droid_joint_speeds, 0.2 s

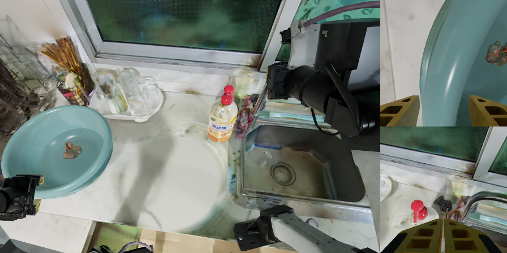R joints 1 62 92 -61 6 2, 281 -239 404, 86 -7 -50, -7 -100 2, 0. L joints 49 78 60 -55 20 -29, 228 406 135, 44 -1 -90, 87 -25 42, 44. Camera -12 18 713, 53 -11 -84, -21 -98 0

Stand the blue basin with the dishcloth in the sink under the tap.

[-0.29, -0.31, -0.19, 0.22, -0.03, -0.07, 1.00, 0.02, 0.02, 0.02, -0.02, 0.03, 0.01, 1.00]
